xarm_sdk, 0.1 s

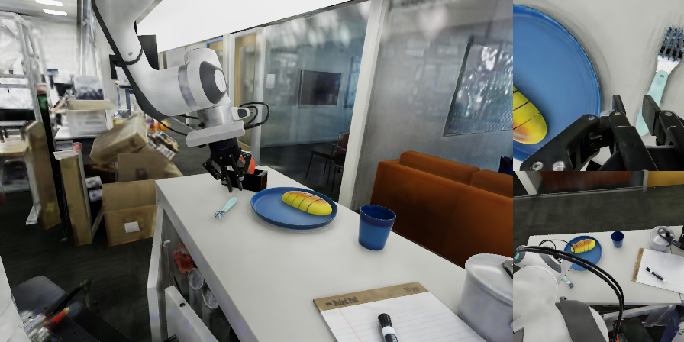R 537 -26 72, 11 -25 -96, -41 87 -27, 24. Camera -36 -402 349, 83 45 -32, 49 -87 5
arm.set_servo_cartesian([536.9, -26.1, 71.5, -164.3, -0.1, -154.7])
arm.set_gripper_position(231)

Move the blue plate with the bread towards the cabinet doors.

arm.set_servo_cartesian([550.9, -35.0, 64.2, -159.4, 0.2, -152.9])
